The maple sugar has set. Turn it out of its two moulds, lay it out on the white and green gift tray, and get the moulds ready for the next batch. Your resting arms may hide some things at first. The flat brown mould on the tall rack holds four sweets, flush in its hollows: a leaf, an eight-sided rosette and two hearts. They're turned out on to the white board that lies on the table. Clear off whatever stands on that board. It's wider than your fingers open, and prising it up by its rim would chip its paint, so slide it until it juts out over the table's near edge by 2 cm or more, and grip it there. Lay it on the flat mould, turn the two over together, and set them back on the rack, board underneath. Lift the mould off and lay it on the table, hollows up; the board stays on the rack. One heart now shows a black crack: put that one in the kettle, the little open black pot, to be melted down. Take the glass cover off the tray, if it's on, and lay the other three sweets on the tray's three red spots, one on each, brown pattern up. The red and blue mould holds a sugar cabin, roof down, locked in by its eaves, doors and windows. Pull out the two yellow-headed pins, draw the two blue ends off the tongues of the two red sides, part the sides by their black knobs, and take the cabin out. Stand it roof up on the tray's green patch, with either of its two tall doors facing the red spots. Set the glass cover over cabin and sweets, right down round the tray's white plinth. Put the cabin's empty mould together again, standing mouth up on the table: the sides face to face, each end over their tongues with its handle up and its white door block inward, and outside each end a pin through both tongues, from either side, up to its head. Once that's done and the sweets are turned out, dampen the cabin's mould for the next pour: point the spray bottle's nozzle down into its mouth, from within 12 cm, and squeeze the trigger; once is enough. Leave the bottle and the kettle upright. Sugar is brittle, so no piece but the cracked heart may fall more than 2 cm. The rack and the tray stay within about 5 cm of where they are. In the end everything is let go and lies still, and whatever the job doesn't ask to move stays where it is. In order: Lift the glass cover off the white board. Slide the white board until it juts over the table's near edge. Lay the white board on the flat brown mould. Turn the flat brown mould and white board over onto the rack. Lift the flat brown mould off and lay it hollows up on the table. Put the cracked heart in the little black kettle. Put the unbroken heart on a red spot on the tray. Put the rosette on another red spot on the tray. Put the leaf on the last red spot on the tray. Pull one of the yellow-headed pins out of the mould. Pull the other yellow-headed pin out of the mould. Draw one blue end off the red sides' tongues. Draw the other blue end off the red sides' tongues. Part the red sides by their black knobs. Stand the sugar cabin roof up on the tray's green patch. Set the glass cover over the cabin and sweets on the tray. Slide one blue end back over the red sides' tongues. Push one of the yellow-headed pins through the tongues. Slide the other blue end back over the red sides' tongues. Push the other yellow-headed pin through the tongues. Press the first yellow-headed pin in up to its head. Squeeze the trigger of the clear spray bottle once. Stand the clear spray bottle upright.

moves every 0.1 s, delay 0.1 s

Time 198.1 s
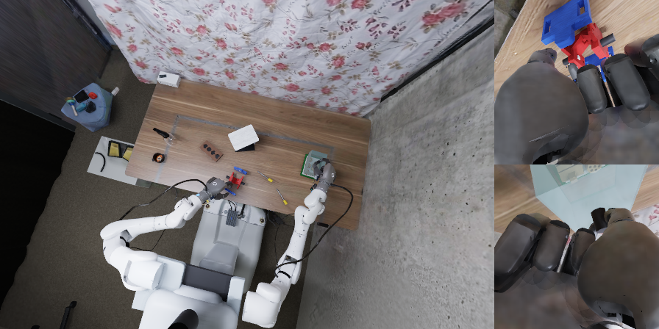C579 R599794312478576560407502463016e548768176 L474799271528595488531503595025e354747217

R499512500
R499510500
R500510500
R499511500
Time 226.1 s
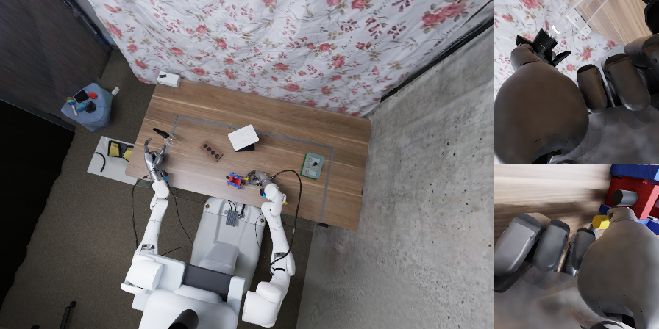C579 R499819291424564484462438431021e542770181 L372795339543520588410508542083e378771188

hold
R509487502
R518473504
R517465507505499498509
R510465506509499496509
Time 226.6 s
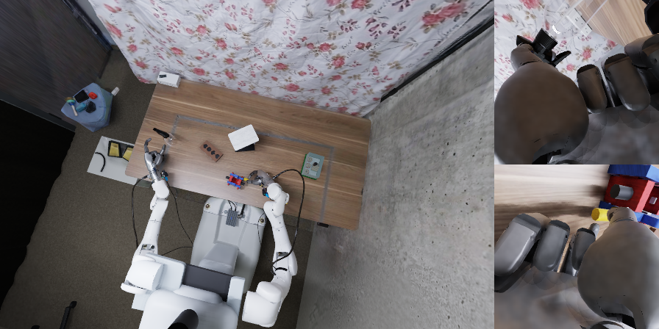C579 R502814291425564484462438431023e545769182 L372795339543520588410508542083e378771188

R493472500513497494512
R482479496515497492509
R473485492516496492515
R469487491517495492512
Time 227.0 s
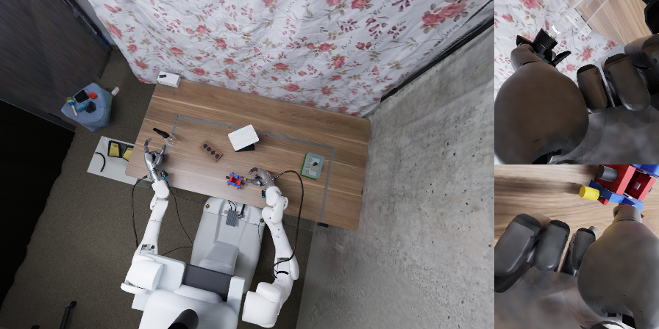C579 R501803292432573496459457420039e546769176 L372795339543520588410508542083e378771188

R469488491516495491516
R470489491515496492512
R479494493509497495505
R481499492508497496515
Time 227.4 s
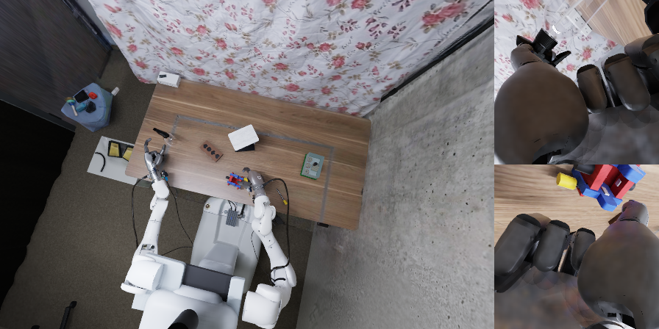C579 R491798290441580509459480411057e543771167 L372795339543520588410508542083e378771188

R483498496511497495515
R480500493509497495507
R488501494504498497500
R492504496502498499500
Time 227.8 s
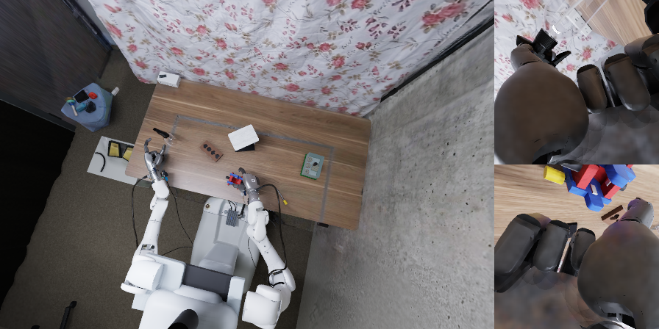C579 R485797288446582518461494408071e541772162 L372795339543520588410508542083e378771188

R496507499
R496510498501499499500
R496509498
R496509498502500499500
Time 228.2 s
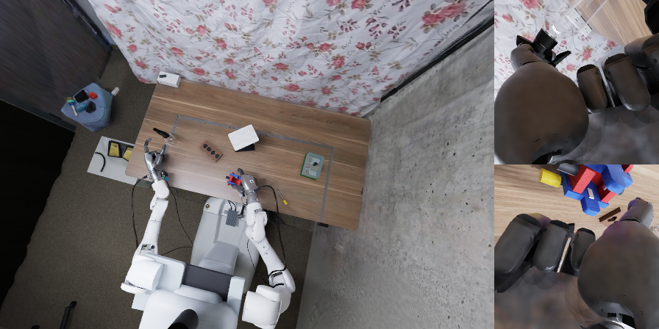C579 R484799288447582519462497408071e541772160 L372795339543520588410508542083e378771188

R497509499
R496508498
R497503499
R497500499
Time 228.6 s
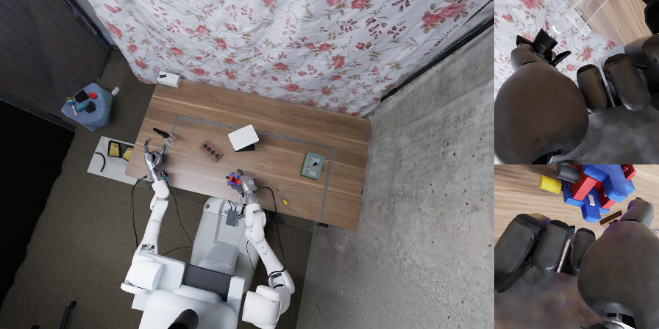C579 R483802288448583521461499408071e540772159 L372795339543520588410508542083e378771188

R498500500
R498500500
R498500500
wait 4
R500510500
R500518500
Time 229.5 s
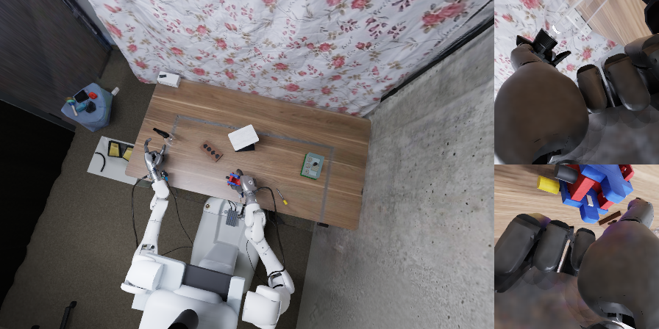C579 R483802288447582521461499408071e540772159 L372795339543520588410508542083e378771188

R500517498
R500513498500501500500
R500512499
R499514498
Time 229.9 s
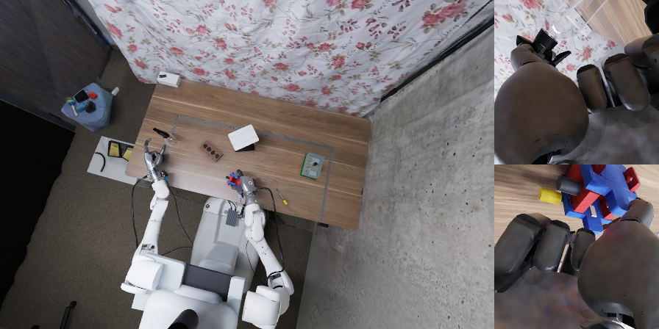C579 R483808288448582522461500408071e539772157 L372795339543520588410508542083e378771188

R500511499
R500508500
R500506500
R500506499500501500489
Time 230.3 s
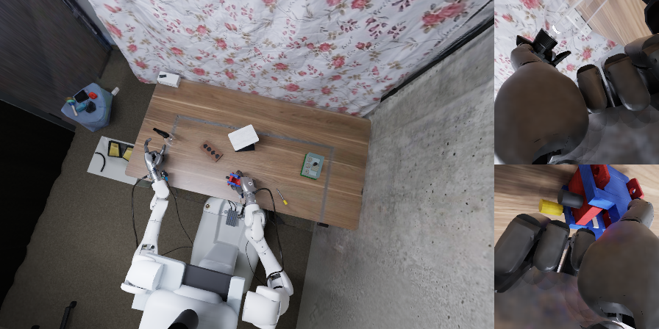C579 R483812288448582522461499408071e538772157 L372795339543520588410508542083e378771188

R500507499500501500489
R499508499
R500505500
hold
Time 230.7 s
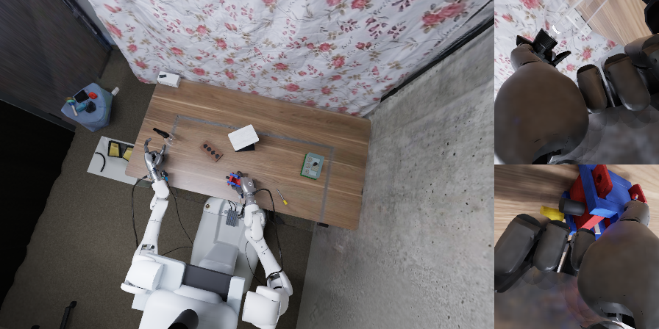C579 R482814287448582522460499408062e538773156 L372795339543520588410508542083e378771188

R500500500500500500460
R500500500500500500460
R500500500500500500460
R500500500500500500460
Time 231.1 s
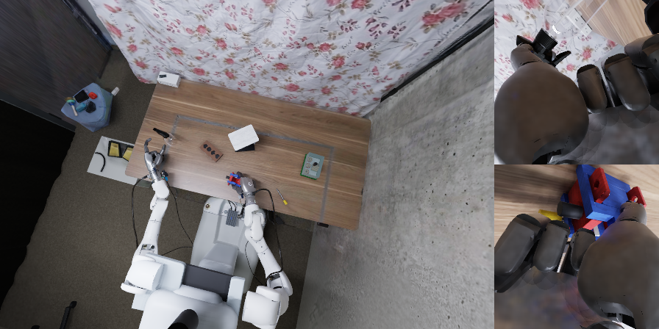C579 R482814287448582522460499408054e538773156 L372795339543520588410508542083e378771188

R500500500500500500460
hold
hold
R500500500500500500524
R500500500500500500524
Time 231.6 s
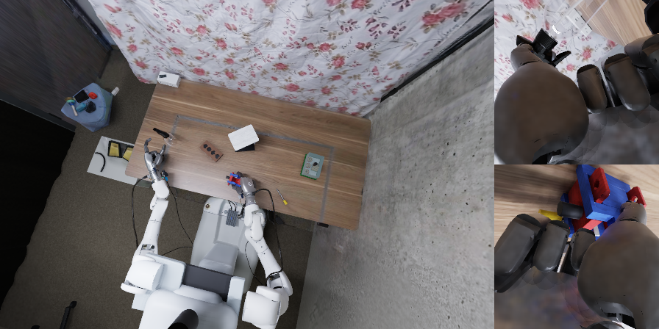C579 R482814287448582522460499408054e538773156 L372795339543520588410508542083e378771188

R500500500500500500518
hold
hold
hold
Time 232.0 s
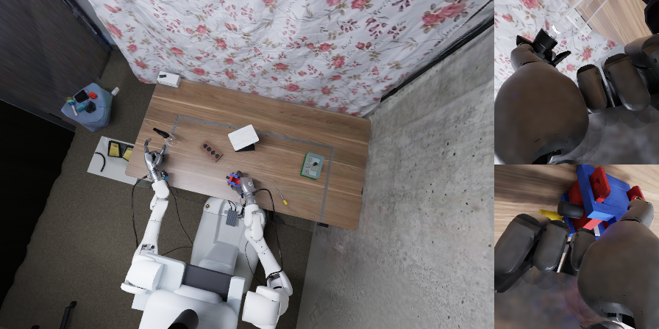C579 R482814287448582522460499408071e538773156 L372795339543520588410508542083e378771188

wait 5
R501485500
R501470500
R507465499501502499500
R514470497501504499500
R525485491501507500493
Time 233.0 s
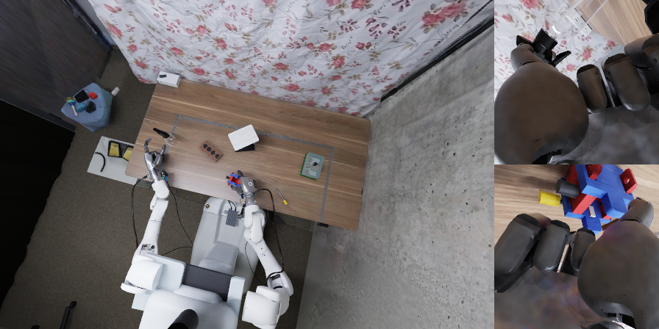C579 R484805286448583523459499409071e539772156 L372795339543520588410508542083e378771188

R533495487501509500493
R531502487500508500500
R531501488501508500494
R534501486501509499494e494494472
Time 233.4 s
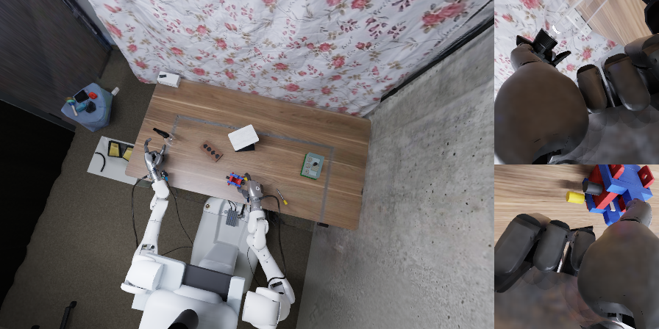C579 R494802282451582529449500414065e540770148 L372795339543520588410508542083e378771188

R537503484500509499500e493493471
R524502490500506500500
R525501491501506500494
R530500488501508500494
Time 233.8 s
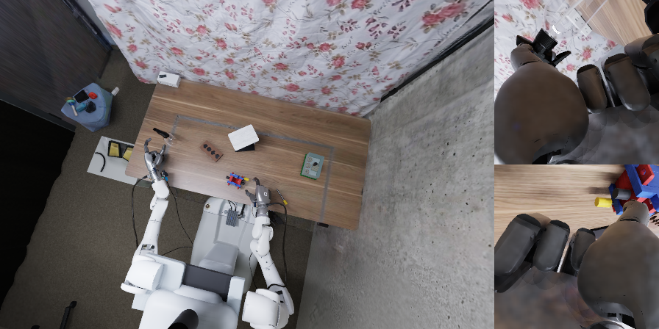C579 R505803278455582535441501419059e538768139 L372795339543520588410508542083e378771188

R537502485501510500500
R524501490500506500500
R524502490500506499494
R530500488501508499493
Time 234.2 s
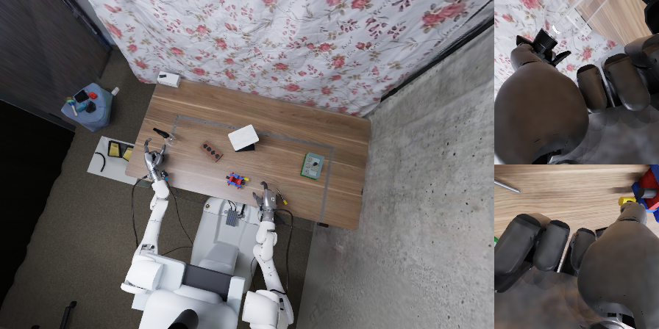C579 R516804273458582540433502426053e537765132 L372795339543520588410508542083e378771188

R537502485501510500500
R525502490500506500500
R525501490500506499494
R530500488501508500494e487495485
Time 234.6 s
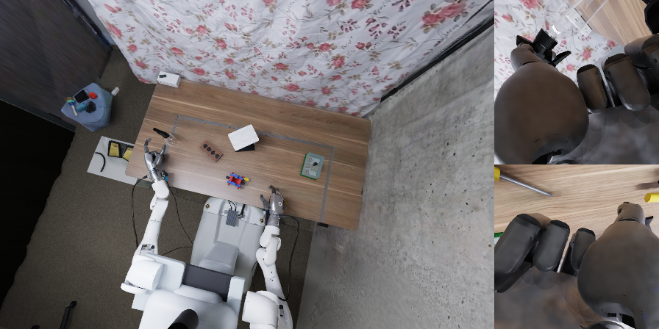C579 R527804269463581545426503433046e535763126 L372795339543520588410508542083e378771188

R536502484501510500500e484494483
R525502489500506500500
R525502489500506499488
R530501488501508499488
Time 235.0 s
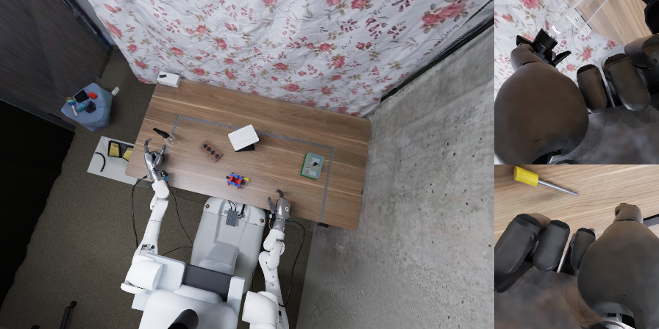C579 R537805264467581549420504441037e531761121 L372795339543520588410508542083e378771188

R536502485501510500500
R524502490500506500500
R522504491500505499500
R522505491500505499500
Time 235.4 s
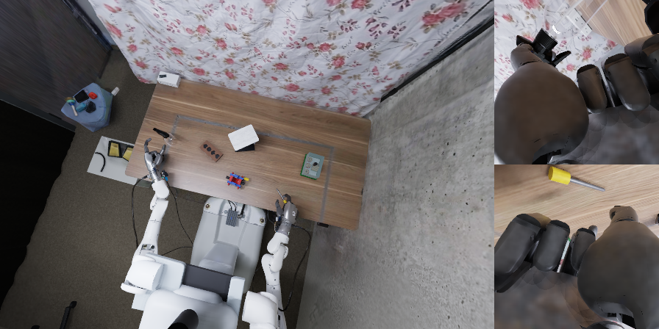C579 R548805260473580553414505449028e528759118 L372795339543520588410508542083e378771188

R523506489500506500500
R518504492500504500500e490500497
R511507495
R508509496500502499500
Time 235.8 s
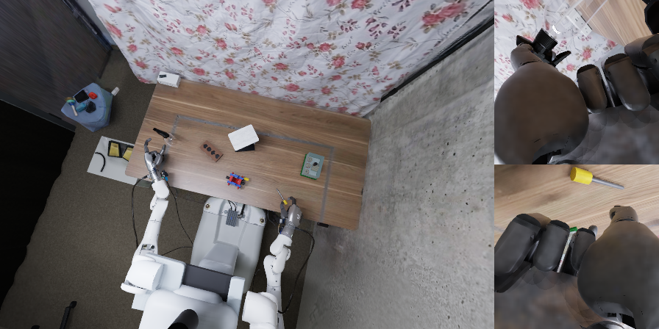C579 R554807257476580555411505454028e526759117 L372795339543520588410508542083e378771188

R506510497
R503509498
R502508498
R503507498500501500500
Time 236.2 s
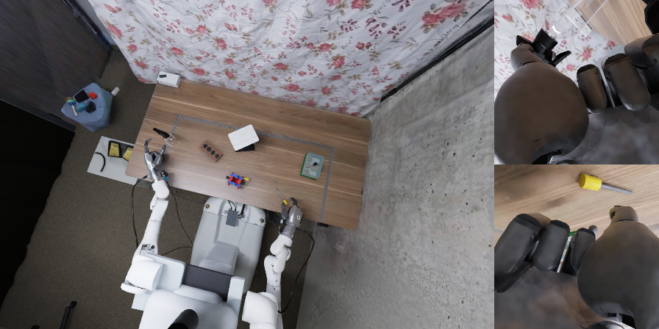C579 R556810257477580555411505455028e524759117 L372795339543520588410508542083e378771188

R504507498
R503506499
R502503500
R502500500
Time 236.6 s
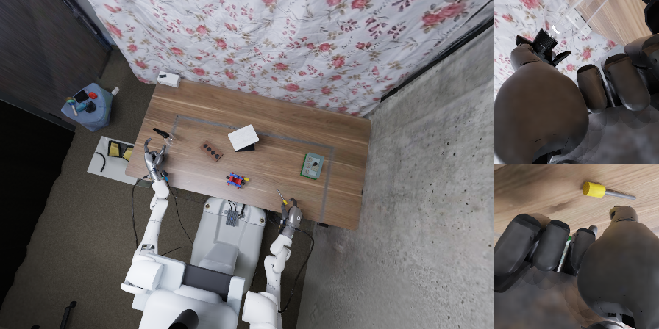C579 R557813256477580555410505456028e524759117 L372795339543520588410508542083e378771188

R502499500
R502499500
R502499500
R502499500
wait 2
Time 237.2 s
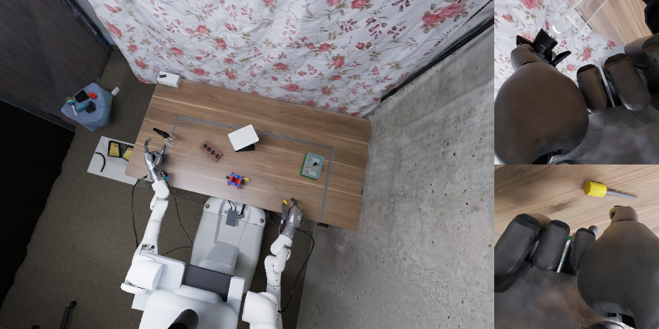C579 R557813256478580555410505456028e524759117 L372795339543520588410508542083e378771188

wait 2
R500509500
R500518499
R500516499
R499514499
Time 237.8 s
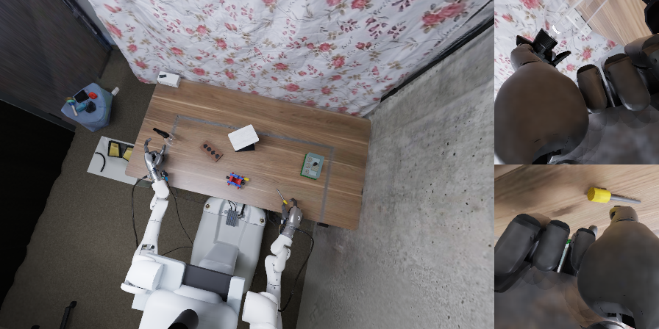C579 R558817256478580555410506456028e524760117 L372795339543520588410508542083e378771188

R499512501
R499514500
R499511500
R499508500
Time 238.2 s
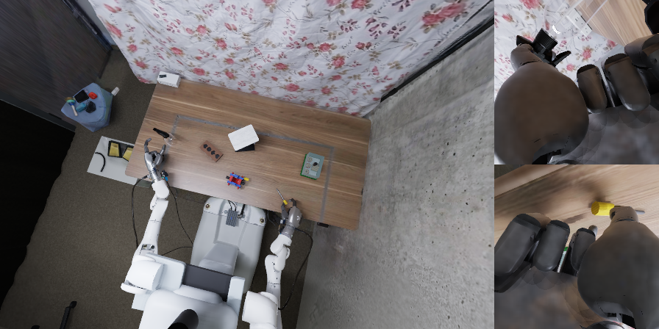C579 R558821255478580555410506456028e524760118 L372795339543520588410508542083e378771188

R498508500500500501493
R498508500500500501493
R499508500
R499506501
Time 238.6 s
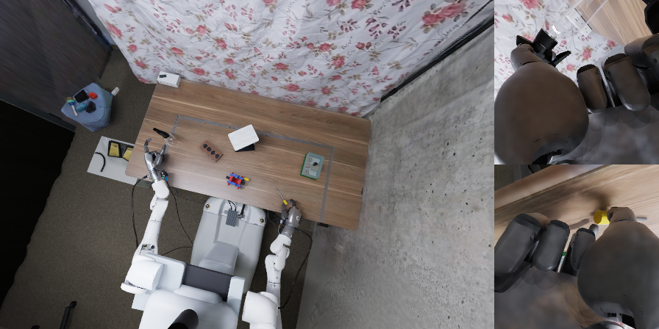C579 R558824255477580555410505456022e524761119 L372795339543520588410508542083e378771188

R498504501
R498502501
R498501500500499500479
R499500500500499500479
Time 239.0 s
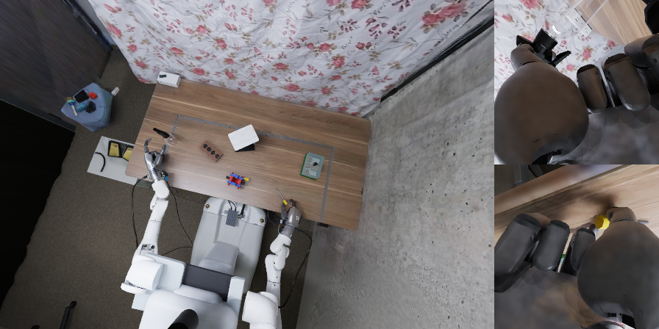C579 R558826255477580555410505456017e524761119 L372795339543520588410508542083e378771188

R499501500500500500490
R500501500500500500490
R500501500500500500490
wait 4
R499488500
R498476500
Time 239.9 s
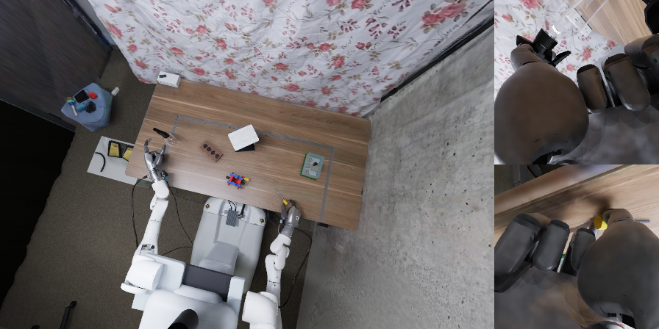C579 R558825255477580555410505456013e524761119 L372795339543520588410508542084e378771188

R491473503497496503490
R485479505494493506490
R480485507492491508490
R477490510491489509490
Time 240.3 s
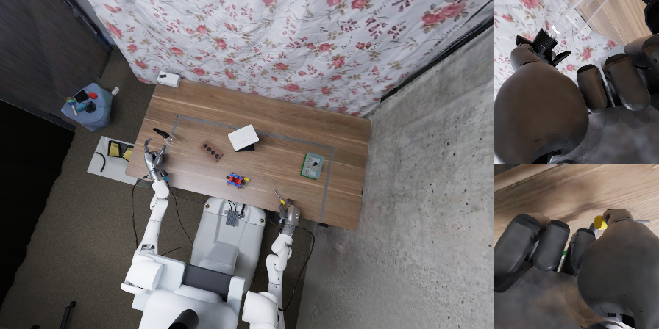C579 R552819256467582547414495450013e528760119 L372795339543520588410508542084e378771188

R475492511491489509490
R476492511492489509490e520508522
R474493511491489510490
R475493511491489510490
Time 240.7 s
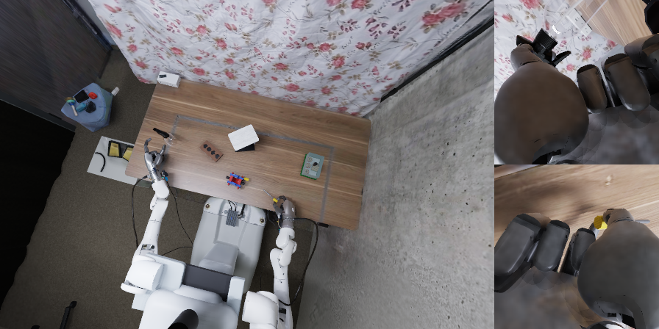C579 R541817258449581528425474439013e537762126 L372795339543520588410508542084e378771188

R474492513491489509490
R473495512491489510490
R473495512491489510490
R474496511490489510490
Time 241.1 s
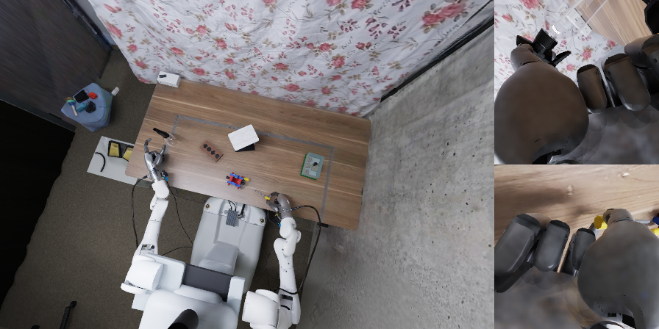C579 R529816262434575508441455433013e545764138 L372795339543520588410508542084e378771188

R475496511491489509490
R479498510493491507490
R483499508494493506490
R487503506496496504490
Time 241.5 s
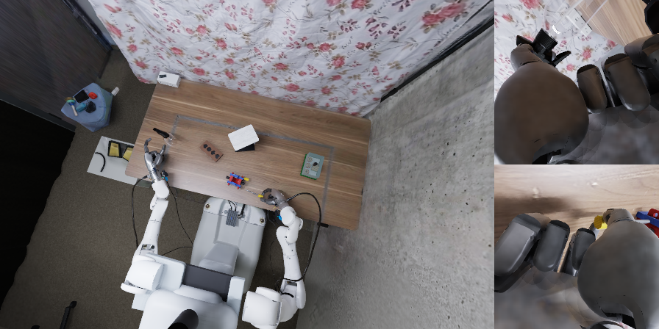C579 R520815265426566489457440432013e551765152 L372795339543520588410508542084e378771188

R491506506498498502490
R491507503
R492505503499499501490
R493504502499499501490
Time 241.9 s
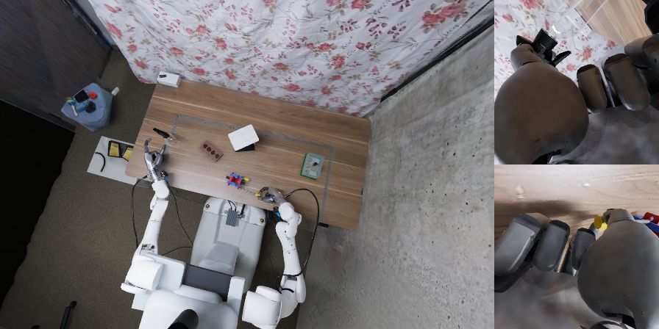C579 R516817266424563484461437433013e552766156 L372795339543520588410508542084e378771188

R494504503500499501490
R493504502500499501490
R494504502499499501490
R496501502
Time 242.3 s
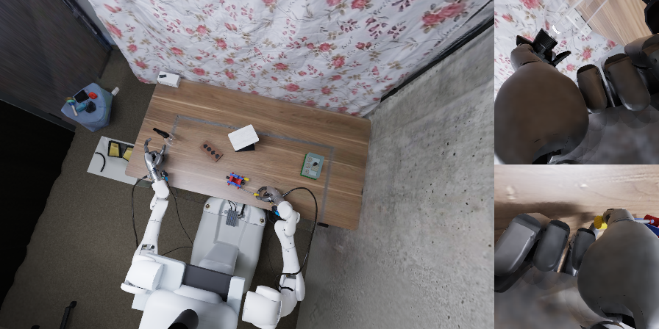C579 R514819267424562483462436433013e551767158 L372795339543520588410508542084e378771188

R498500501
hold
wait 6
R499499500500501499490
R496499502
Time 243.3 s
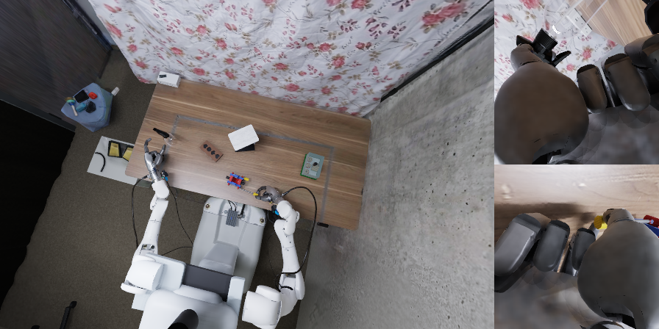C579 R513819267424562482462435434013e551767159 L372795339543520588410508542084e378771188

R493500503
R492500504
R493499504
R493499504
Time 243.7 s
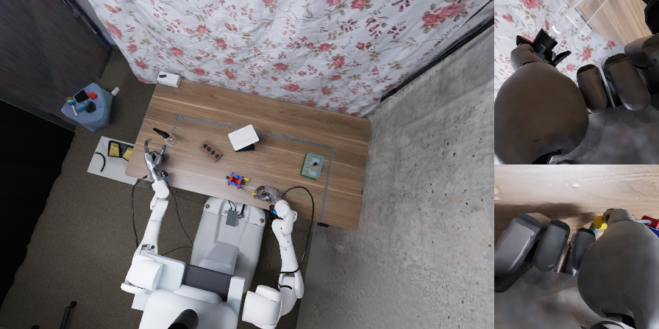C579 R511820268424562483462435434013e550768160 L372795339543520588410508542084e378771188

R493499504
R495499503
R495499503
R495499504
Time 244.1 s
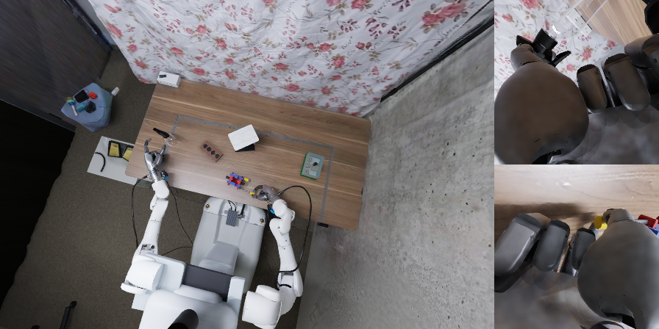C579 R508820269424562483462435434013e549768161 L372795339543520588410508542084e378771188

R496499503
R499499502
hold
hold
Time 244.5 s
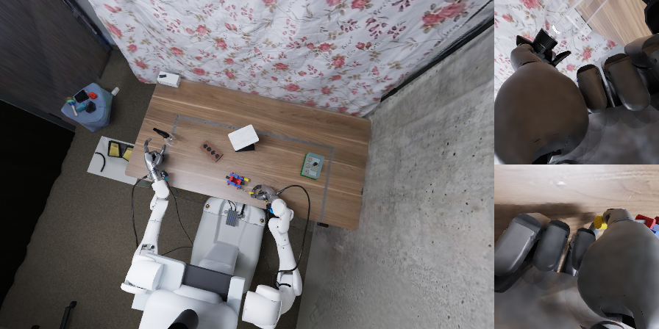C579 R507819270424562483462435434013e549768162 L372795339543520588410508542084e378771188

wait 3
R495500501500501500490
R489500502500502500490
R484500503
R485500503500501500490
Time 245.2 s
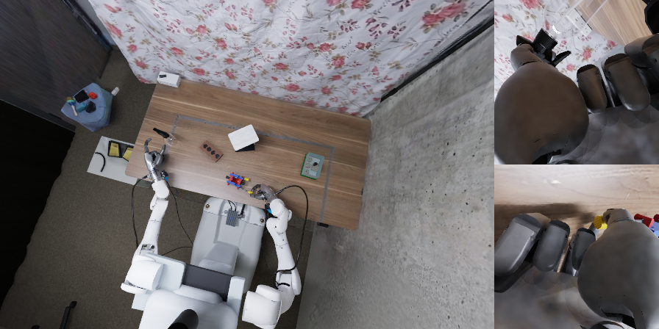C579 R505819271424563484460435435013e547769162 L372795339543520588410508542084e378771188

R488499503
R490499503
R492500503
R493500503
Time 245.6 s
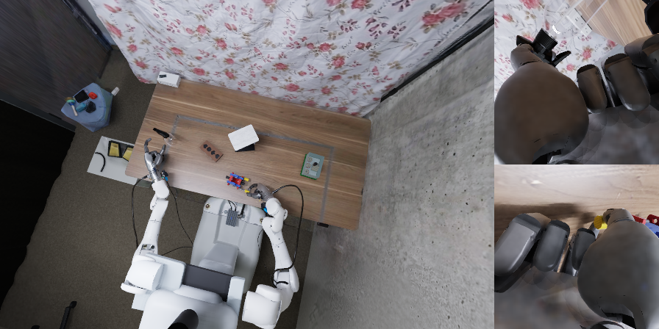C579 R500819272424563485460436435013e545770164 L372795339543520588410508542084e378771188

R493501502
R492501502
R494501502
R497501501
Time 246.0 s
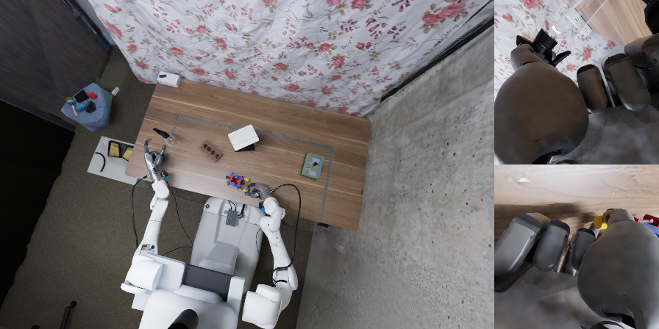C579 R497819273424563485460436435013e544771166 L372795339543520588410508542084e378771188

hold
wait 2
R498500500
R496500501
R494500502
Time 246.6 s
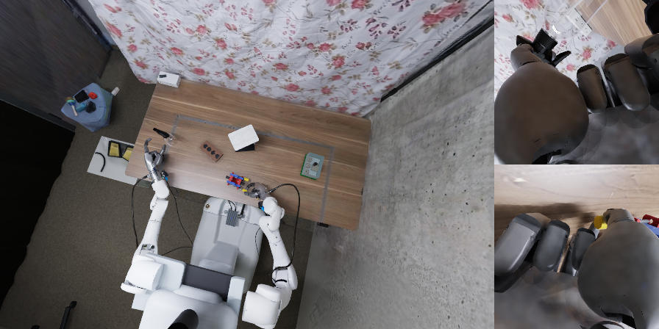C579 R497819273424563485460436435013e544771166 L372795339543520588410508542084e378771188

R494500503500501500490
R493500503
R492500503
R495500502
